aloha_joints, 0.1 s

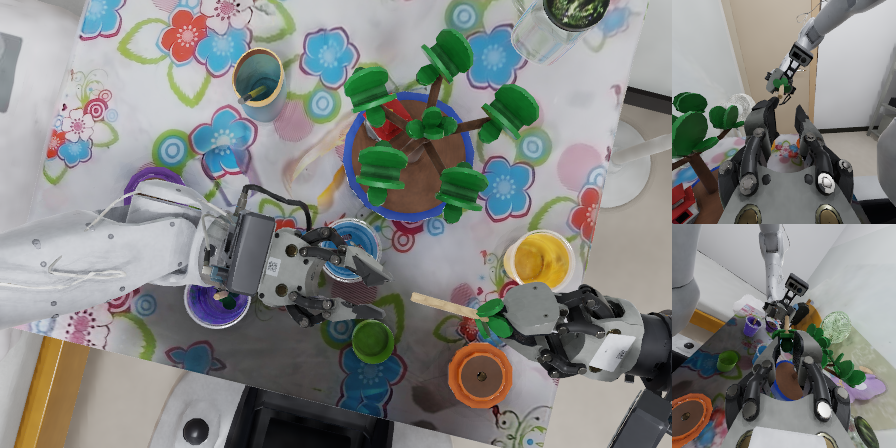R joints -10 -20 -26 -104 -78 -8 -62, 270 -106 266, -7 99 7, 83 2 56, 17. L joints 49 -45 -8 -89 70 -26 61, 263 10 244, -3 -94 33, -100 1 -5, 20. Camera 281 65 849, 6 0 -100, 24 -97 2
[0.863, -0.788, -0.136, -1.553, 1.215, -0.462, 1.070, 0.17, -0.182, -0.350, -0.447, -1.808, -1.367, -0.132, -1.089, 0.14]

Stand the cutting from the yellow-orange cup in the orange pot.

[0.870, -0.778, -0.131, -1.552, 1.221, -0.462, 1.081, 0.17, -0.182, -0.350, -0.447, -1.808, -1.368, -0.132, -1.089, 0.10]
